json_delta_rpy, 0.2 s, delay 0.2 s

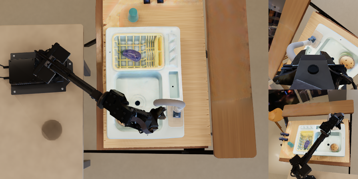R 346 -225 241, 50 -1 -87, -77 -45 -44, 32. Camera 274 -295 1229, 2 16 -99, 100 -8 0

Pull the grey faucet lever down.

{"arm": {"position": {"x": 18.0, "y": -0.6, "z": -24.3}, "rotation": {"roll": 12.0, "pitch": 1.1, "yaw": -12.6}}}
